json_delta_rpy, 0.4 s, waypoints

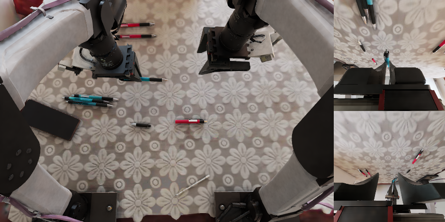R 364 -101 111, -1 12 -99, -100 -2 1, 60. L 331 78 81, -7 -12 -99, 100 -5 -6, 8. Camera 85 -1 609, 28 -1 -96, -1 -100 0

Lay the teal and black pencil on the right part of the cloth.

{"right": {"position": {"x": 3.5, "y": 63.0, "z": -10.6}, "rotation": {"roll": -0.1, "pitch": 0.9, "yaw": -1.8}}, "left": {"position": {"x": 38.3, "y": -50.5, "z": 21.6}, "rotation": {"roll": -0.5, "pitch": -2.5, "yaw": 3.3}, "grip": 0.00}}
